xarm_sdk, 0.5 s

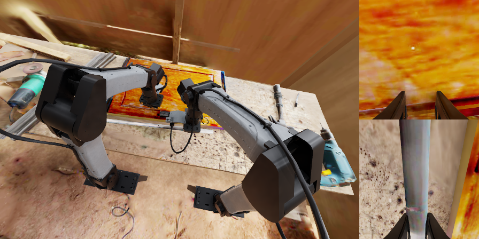R 265 -49 98, -4 -3 -100, 99 10 -4, 18. L 374 155 43, 11 -1 -99, -7 -100 0, 29. Camera 49 1 601, 45 1 -90, 18 -98 9
right.set_servo_cartesian([264.7, -48.9, 98.2, -177.6, 1.4, 95.8])
right.set_gripper_position(152)
left.set_servo_cartesian([374.4, 154.8, 43.0, -179.9, -6.1, -3.8])
left.set_gripper_position(250)

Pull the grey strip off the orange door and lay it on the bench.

right.set_servo_cartesian([258.8, -43.5, 58.2, -180.1, -1.1, 94.6])
right.set_gripper_position(4)
left.set_servo_cartesian([375.4, 153.2, 29.0, -180.5, -4.6, -3.8])
left.set_gripper_position(242)
